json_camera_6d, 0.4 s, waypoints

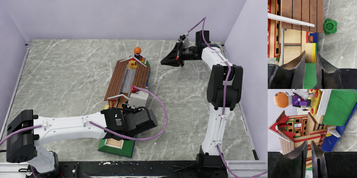R 141 -132 1054, -90 -2 43, 37 47 80, 7. L -1 108 877, 16 -30 94, 97 22 -9, 16. Camera 974, 3 -52 -85
{"right": {"position": [0.141, -0.132, 1.054], "rotation": [0.217, -0.884, 0.413, 0.372, 0.466, 0.803], "gripper": 0.007}, "left": {"position": [-0.001, 0.108, 0.877], "rotation": [0.179, -0.927, -0.329, 0.972, 0.219, -0.089], "gripper": 0.016}}

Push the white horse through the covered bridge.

{"right": {"position": [0.191, -0.098, 1.034], "rotation": [0.286, -0.909, 0.303, 0.610, 0.417, 0.674], "gripper": 0.044}, "left": {"position": [-0.001, 0.109, 0.876], "rotation": [0.157, -0.882, -0.444, 0.971, 0.220, -0.094], "gripper": 0.000}}
